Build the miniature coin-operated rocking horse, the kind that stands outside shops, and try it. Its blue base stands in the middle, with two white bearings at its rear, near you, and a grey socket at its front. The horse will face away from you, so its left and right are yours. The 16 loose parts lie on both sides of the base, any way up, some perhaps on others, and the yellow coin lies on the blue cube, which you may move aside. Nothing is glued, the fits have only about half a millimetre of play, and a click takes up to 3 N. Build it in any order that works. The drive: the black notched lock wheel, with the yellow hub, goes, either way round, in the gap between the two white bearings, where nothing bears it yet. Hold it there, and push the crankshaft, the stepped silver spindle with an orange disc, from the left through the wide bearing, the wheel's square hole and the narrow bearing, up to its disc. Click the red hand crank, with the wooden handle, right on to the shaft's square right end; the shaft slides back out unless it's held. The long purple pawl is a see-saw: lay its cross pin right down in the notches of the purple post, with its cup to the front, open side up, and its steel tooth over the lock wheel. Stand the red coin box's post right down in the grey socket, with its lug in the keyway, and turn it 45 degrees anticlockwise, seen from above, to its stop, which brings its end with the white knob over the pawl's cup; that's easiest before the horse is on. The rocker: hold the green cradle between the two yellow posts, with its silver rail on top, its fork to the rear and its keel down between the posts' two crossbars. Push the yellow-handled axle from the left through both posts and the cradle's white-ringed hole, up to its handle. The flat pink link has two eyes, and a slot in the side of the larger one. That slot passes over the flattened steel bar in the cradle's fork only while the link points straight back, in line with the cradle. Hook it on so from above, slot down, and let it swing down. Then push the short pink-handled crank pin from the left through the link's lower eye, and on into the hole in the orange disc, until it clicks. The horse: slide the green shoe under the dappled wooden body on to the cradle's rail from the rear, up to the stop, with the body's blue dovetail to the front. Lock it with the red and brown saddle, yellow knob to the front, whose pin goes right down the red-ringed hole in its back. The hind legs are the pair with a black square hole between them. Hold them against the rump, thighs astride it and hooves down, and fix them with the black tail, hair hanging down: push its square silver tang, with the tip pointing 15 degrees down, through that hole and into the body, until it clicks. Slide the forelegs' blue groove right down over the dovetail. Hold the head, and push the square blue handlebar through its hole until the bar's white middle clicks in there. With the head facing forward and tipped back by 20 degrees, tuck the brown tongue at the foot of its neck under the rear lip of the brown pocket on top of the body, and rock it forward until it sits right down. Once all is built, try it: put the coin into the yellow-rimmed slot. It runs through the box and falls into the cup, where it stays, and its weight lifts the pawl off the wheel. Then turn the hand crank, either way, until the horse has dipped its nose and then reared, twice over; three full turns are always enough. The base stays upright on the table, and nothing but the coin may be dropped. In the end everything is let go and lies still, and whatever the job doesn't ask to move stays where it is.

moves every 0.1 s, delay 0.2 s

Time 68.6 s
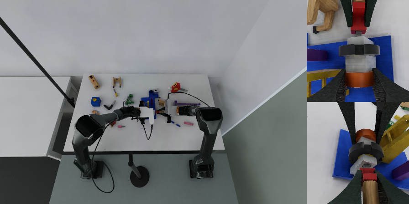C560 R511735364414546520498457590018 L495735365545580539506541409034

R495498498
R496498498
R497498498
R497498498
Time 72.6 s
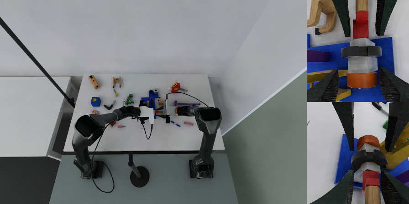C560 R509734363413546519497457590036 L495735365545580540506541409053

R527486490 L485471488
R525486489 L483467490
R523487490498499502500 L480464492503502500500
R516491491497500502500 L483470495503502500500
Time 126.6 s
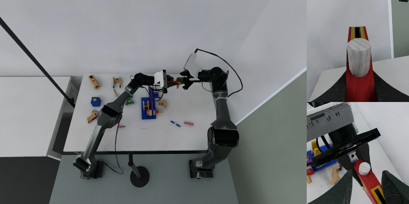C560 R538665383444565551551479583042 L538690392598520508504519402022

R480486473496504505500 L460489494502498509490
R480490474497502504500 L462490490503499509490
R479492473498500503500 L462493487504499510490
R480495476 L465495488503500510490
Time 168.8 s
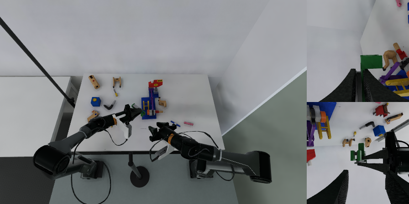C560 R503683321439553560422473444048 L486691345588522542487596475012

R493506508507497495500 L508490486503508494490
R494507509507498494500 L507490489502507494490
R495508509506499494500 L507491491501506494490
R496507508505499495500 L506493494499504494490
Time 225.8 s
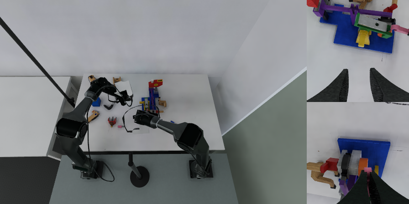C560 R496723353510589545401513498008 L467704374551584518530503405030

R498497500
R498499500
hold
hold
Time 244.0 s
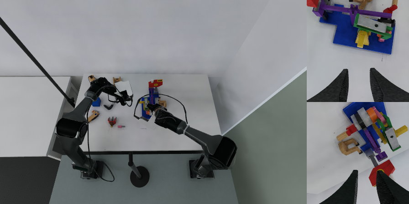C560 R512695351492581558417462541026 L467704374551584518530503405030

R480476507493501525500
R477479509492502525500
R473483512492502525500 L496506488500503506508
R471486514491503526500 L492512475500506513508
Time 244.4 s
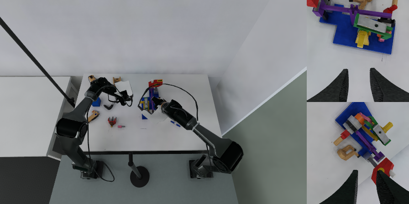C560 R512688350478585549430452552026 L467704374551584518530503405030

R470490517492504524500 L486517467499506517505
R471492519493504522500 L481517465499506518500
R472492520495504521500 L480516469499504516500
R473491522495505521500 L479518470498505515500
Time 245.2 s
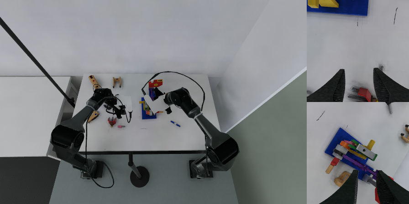C560 R505685354455584531450448569026 L458715354525597507516503401038

R478485523498506520500 L478521476497508516500
R480488520500506516500 L484514485498505511500
R482489518502505513500 L486513490499504509500
R484490516503505511500 L487514492499504508500
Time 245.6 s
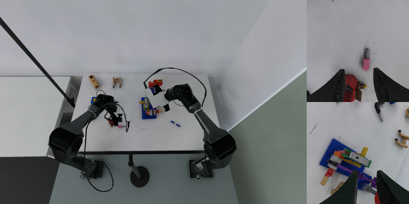C560 R503683356447580527458447574026 L453721346511599503508502400038

R485490516503505510500 L487516491499504508500
R485490516503505510500 L488515492499504507500
R485490516503505510500 L489513493499503507500
R487491515504505509500 L490509496499503506500
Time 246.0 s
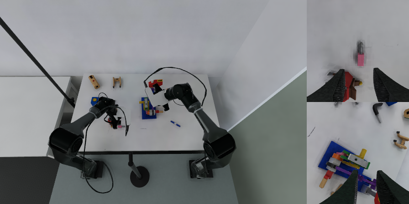C560 R502683357446580527459447574026 L451725343507600502505501400038

R491491513504504507500 L491509497499502505500
R494492511504504505500 L492511498499502504500
R497495507503502503500 L492513498499502504500
R498496505502502502500 L493514498499502504500
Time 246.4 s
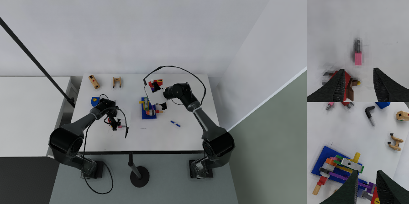C560 R499682359442576529464444575026 L450726342506600502504502400038

R499498502 L493512498498502504500
L493510498498502504500
L493508498498502504500
L493507498498502504500
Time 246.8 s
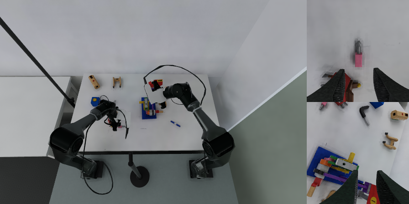C560 R499681361441574531466442574026 L450728343506600503504503400038

L493507498498502504500
L493507497498502504500
L494506498498502504500
L495504498499502503500
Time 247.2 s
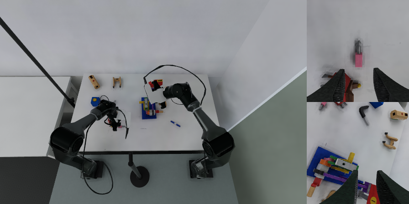C560 R499681361441574531467442574026 L449729342505600502504502400038

L497502499
hold
hold
hold
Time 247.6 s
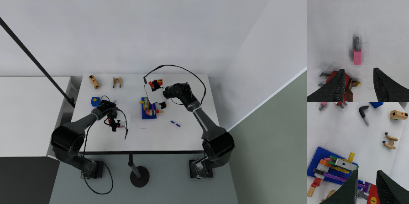C560 R499681361441574531467442574026 L448730342502600502502502400038

L500510501
L500518502499501500500
L500522502
L500520503
L500516502
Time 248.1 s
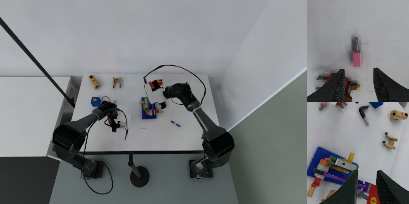C560 R499681361441574531467442574026 L448734342501600500501500400038

L501513502
L501510501
L501508501
L501508500
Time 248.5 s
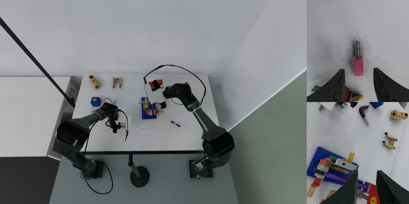C560 R499681361441574531467442574026 L448739343501600501500501400038

L502508500
L502508500
L502505500
L502503500
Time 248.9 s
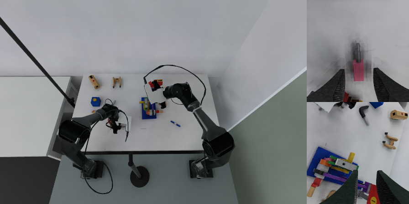C560 R499681361441574531467442574026 L448742343501600500500500400038

L502501500
hold
hold
hold
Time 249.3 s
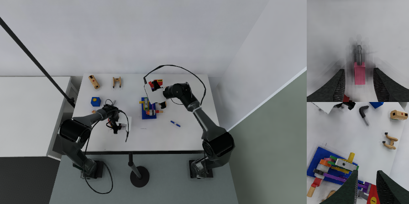C560 R499681361441574531467442574026 L448743343501600501501501400038

hold
hold
hold
hold
L500499500499501500462
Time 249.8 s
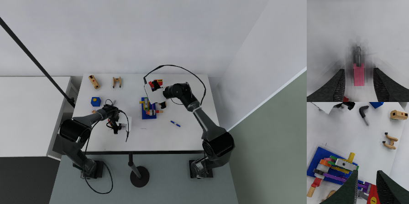C560 R499681361441574531467442574026 L448743343502600500501500400038

L500499500500501500462
L500499501500500500477
L500500502500500500490
L500500501500500500490
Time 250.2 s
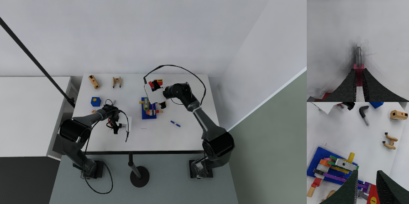C560 R499681361441574531467442574026 L448743343502600500500500400011

L500499501500500500490
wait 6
L499489500
L499478500
L499468501502498502490
L500463503504496504490
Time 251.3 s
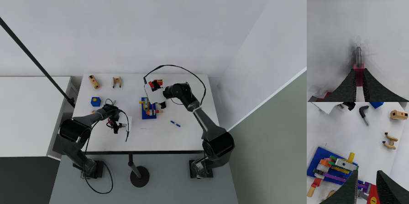C560 R499681361441574531467442574026 L449741343502600499500499400011

L501470508509492507490
L503479511513490509490
L506486515516488509490
L508487519519488508490
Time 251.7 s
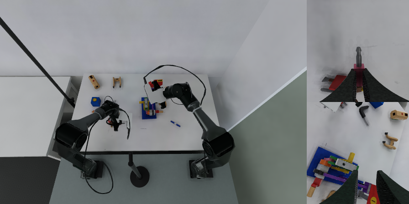C560 R499681361441574531467442574026 L450732345496600506506506400011

L510487523521489506490
L511487526523491505490
L511487529525493504490
L511487532526495503490
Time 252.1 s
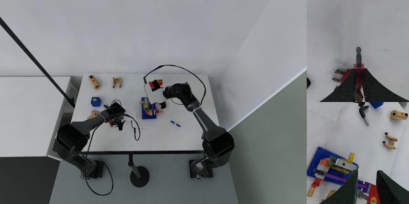C560 R499681361441574531467442574026 L452730349485596522517525405011

L512488534526498503490
L513489535526500503490
L517491533526503502490
L520491531525506501490
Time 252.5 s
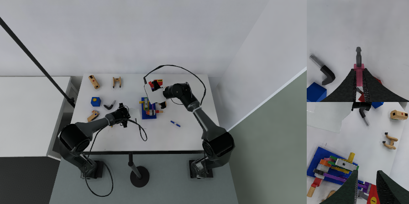C560 R499681361441574531467442574026 L456727358480587545521549415011

L524495525523509500490
L526499521521510499490
L527507513517511499490
L527514507514512499490
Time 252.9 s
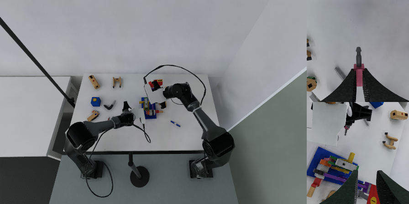C560 R499681361441574531467442574026 L463728365484574565516567428011

L519508503510510500490
L516507501508508500490
L514504500507507501490
L513505500507507501490
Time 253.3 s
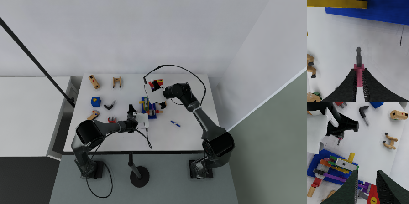C560 R499681361441574531467442574026 L470735365492569572511572432011

L509500501506505501490
L509495503506504500490
L509492504506503501490
L509492505506502501490
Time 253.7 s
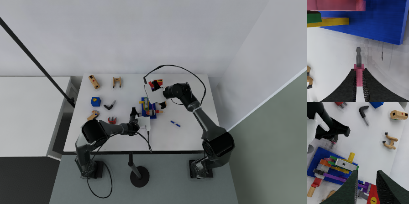C560 R499681361441574531467442574026 L474740364497569573507573432011

L508490506506501501490
L508487507506501500490
L508485508507500500490
L508485508506500500490
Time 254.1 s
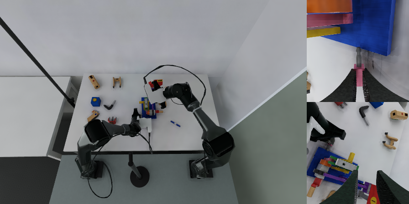C560 R499681361441574531467442574026 L477741363498569572505572431011

L508486507506500501490
L504486507506500501490
L501485507506499501490
L499485508507499501490
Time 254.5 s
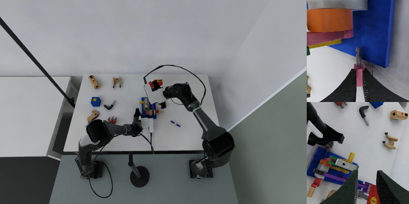C560 R499681361441574531467442574026 L480742363499569572505572431011

L499485508507499501490
L498484508507499502490
L498484508507499501490
L499486507506500501490
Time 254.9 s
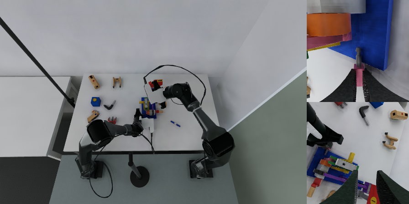C560 R499681361441574531467442574026 L480741363498569573506573431011

L500489505504500500490
L501492503
L501494502
L501496501
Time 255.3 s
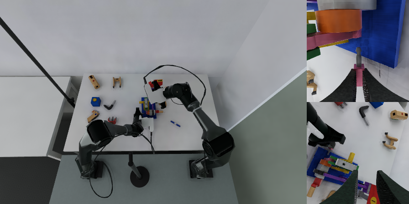C560 R499681361441574531467442574026 L479739364497566575505575434011

L501498500
hold
hold
hold
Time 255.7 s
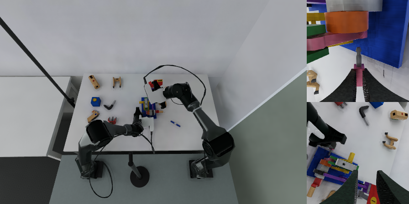C560 R499681361441574531467442574026 L480738365498565576505576435011

hold
L502500500
L505500501
L507500501
L506502500
L502504499
L500506498
L499507498498501502490
